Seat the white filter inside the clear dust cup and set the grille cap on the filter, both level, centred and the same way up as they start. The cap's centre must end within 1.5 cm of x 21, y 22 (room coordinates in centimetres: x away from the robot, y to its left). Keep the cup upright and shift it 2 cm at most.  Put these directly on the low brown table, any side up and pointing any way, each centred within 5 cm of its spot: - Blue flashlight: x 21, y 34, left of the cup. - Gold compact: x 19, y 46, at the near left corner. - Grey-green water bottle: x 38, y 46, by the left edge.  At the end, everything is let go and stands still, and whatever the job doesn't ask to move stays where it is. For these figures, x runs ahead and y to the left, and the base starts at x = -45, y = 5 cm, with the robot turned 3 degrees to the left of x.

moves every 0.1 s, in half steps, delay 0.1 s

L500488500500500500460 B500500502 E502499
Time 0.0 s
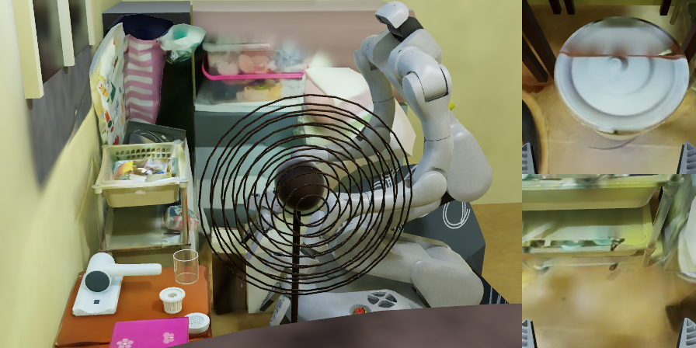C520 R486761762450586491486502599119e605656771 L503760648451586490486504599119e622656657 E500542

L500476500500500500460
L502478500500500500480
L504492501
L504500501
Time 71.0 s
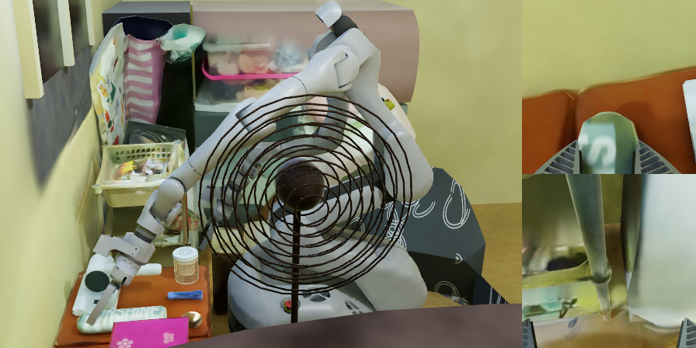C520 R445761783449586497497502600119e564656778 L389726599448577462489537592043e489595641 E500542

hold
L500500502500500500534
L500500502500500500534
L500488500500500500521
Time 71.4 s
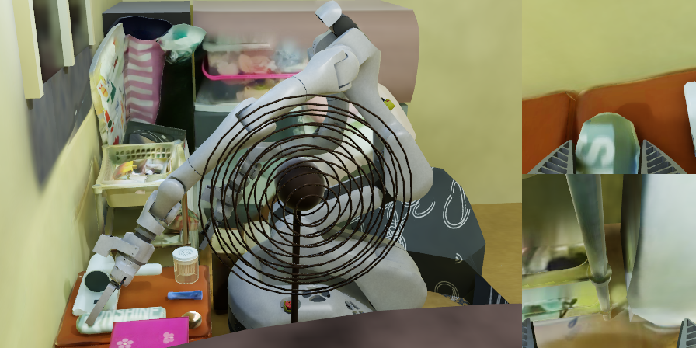C520 R445761783449586497497502600119e564656778 L389726599448577462489537592072e489594641 E500542

L500476500
L500466496
L500464494
L500466494
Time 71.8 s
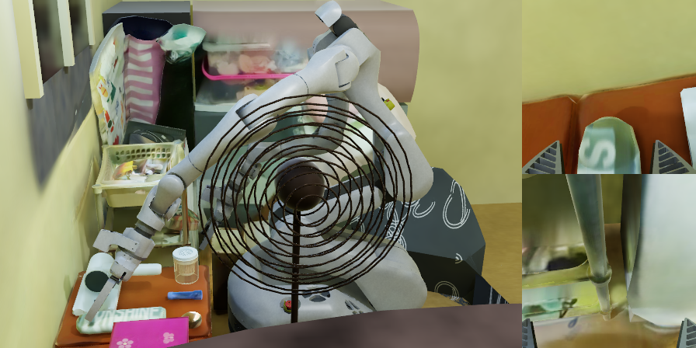C520 R445761783449586497497502600119e564656778 L389721600448577463489537592074e489591638 E500542

L500466494
L502466494
L500466494
L500466494
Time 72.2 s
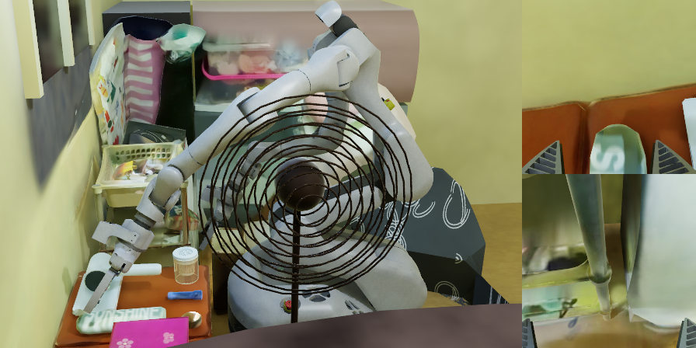C520 R445761783449586497497502600119e564656778 L389715600448577463489537592074e491586635 E500542

L500466496
L502478496
L502490496
L502498494
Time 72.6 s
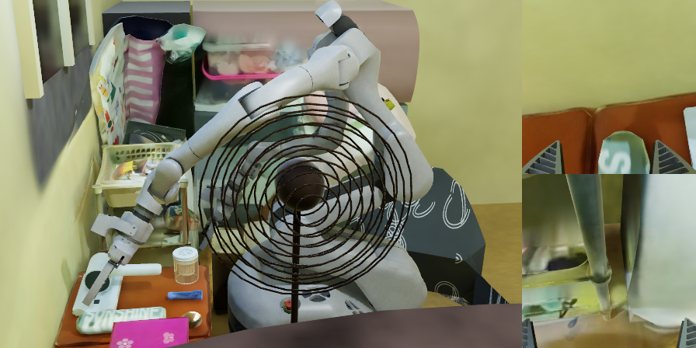C520 R445761783449586497497502600119e564656778 L389711600448577463488537592074e491582633 E500542

L502498494
L502498496
hold
hold
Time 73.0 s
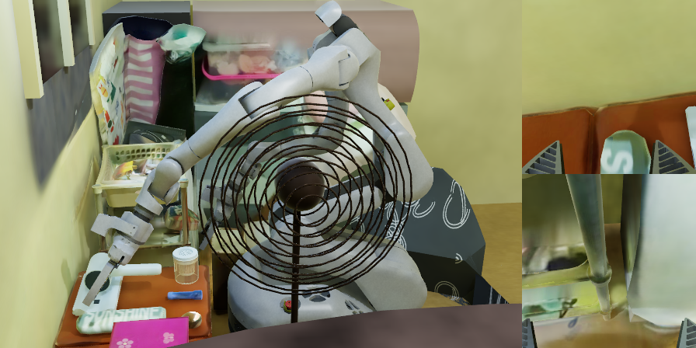C520 R445761783449586497497502600119e564656778 L389711600448577462489537592074e492582633 E500542

hold
hold
hold
hold
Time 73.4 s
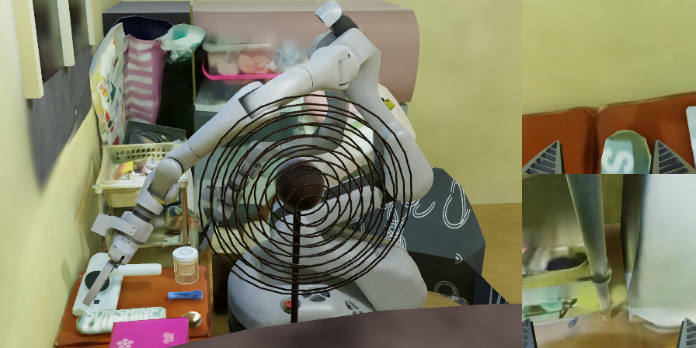C520 R445761783449586497497502600119e564656778 L389711600448577462489537592074e492582633 E500542

hold
hold
hold
hold
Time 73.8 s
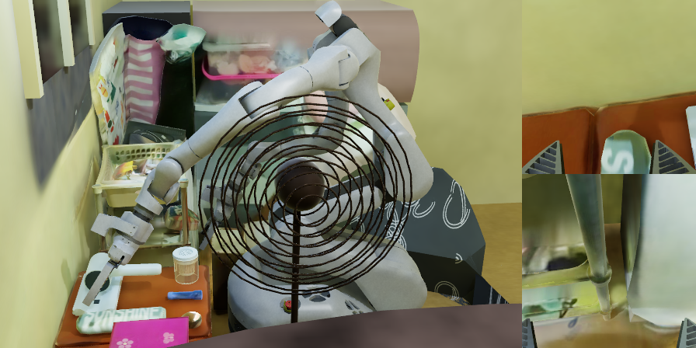C520 R445761783449586497497502600119e564656778 L389711600448577462489537592074e492582633 E500542

hold
hold
hold
hold
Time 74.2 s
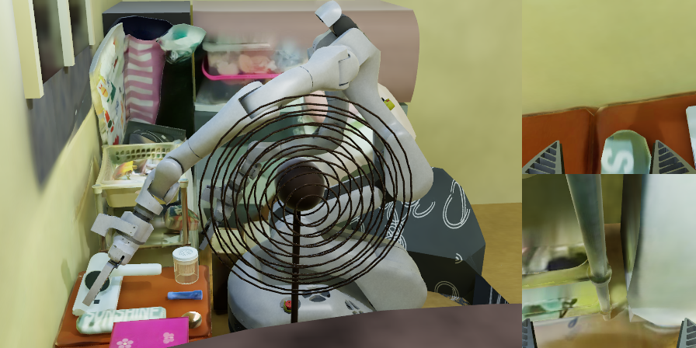C520 R445761783449586497497502600119e564656778 L389711600448577462489537592074e492582633 E500542

done
